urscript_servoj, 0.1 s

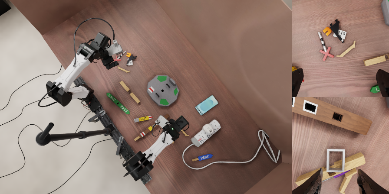R joints 6 93 60 -46 -3 -104, 313 -211 71, 17 6 -98, 93 31 18, 43. L joints 18 71 69 -67 13 29, 267 309 210, 40 -9 -91, -19 -98 1, 97. Camera 181 -132 1406, 8 12 -99, 81 -58 0
servoj([0.1086, 1.6286, 1.0473, -0.8112, -0.0530, -1.8154]) # right
rq_move(141) # right
servoj([0.3173, 1.2399, 1.2026, -1.1666, 0.2191, 0.4992]) # left
rq_move(0) # left

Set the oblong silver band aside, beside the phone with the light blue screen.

servoj([0.1077, 1.6323, 1.0367, -0.8098, -0.0516, -1.8158]) # right
rq_move(144) # right
